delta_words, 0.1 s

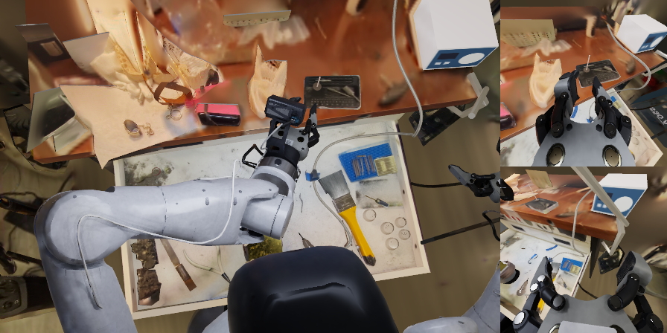R 457 946 234, -49 24 84, 87 2 50, 121. L 111 914 313, 36 28 89, 93 -14 -34, 23. Camera 1275, 0 98 20, 100 0 0

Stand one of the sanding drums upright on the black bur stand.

L left 18 down 8 near 37 tipnear 11 ccw 7 tipright 10 open 1
